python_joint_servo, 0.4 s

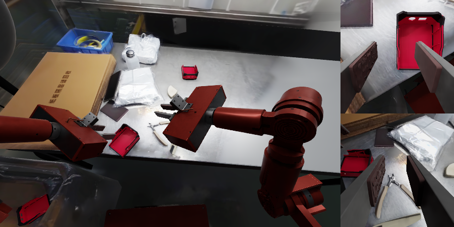R joints 155 -97 -102 -84 37 98 -18, 507 -31 160, 49 62 -61, 80 -59 5, 24. L joints -139 -89 141 -112 -34 111 -33, 472 156 85, 36 -27 -89, -60 -80 -1, 43. Camera 281 -31 512, 52 -6 -85, -5 -100 5
right.servo_j([2.705, -1.685, -1.787, -1.466, 0.640, 1.717, -0.306])
right.gripper.move(0.024)
left.servo_j([-2.420, -1.547, 2.466, -1.953, -0.586, 1.940, -0.580])
left.gripper.move(0.043)

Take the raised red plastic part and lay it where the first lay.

finish()
